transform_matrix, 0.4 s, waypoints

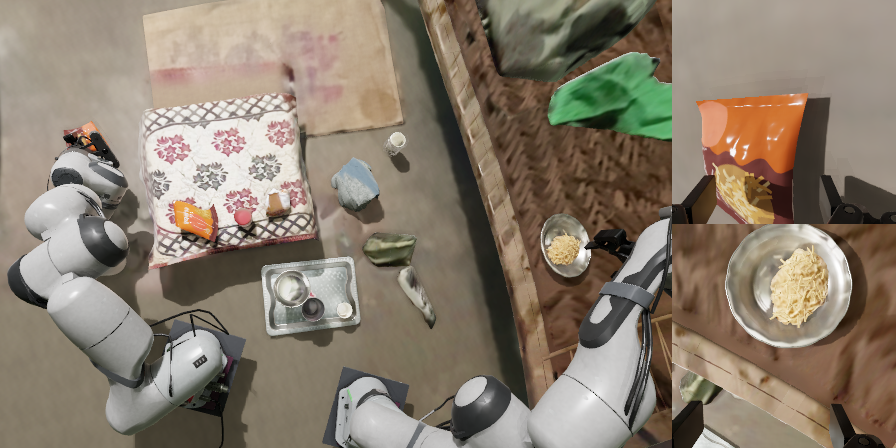R 536 -579 592, 0 0 -100, -52 -85 0, 85. L 510 843 41, 40 41 -82, -58 -58 -57, 71. Camera 289 115 1386, 17 -10 -98, 28 -95 15
right matrix: 0.853 -0.522 0.000 0.536 -0.522 -0.853 -0.002 -0.579 0.002 0.002 -1.000 0.592; gripper: 0.085
left matrix: 0.708 -0.583 0.398 0.510 -0.706 -0.581 0.405 0.843 -0.005 -0.568 -0.823 0.041; gripper: 0.071

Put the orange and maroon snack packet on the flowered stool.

right matrix: 0.852 -0.523 0.000 0.536 -0.523 -0.852 -0.003 -0.579 0.002 0.003 -1.000 0.592; gripper: 0.086
left matrix: 0.715 -0.566 0.410 0.528 -0.699 -0.577 0.422 0.866 -0.002 -0.589 -0.808 0.030; gripper: 0.066
